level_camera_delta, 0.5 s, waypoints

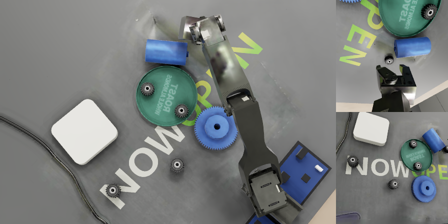R 40 677 246, -12 94 32, -98 -16 12, 33. Camera 714, 0 98 19, 100 0 0

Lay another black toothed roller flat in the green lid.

R505507502498502500501
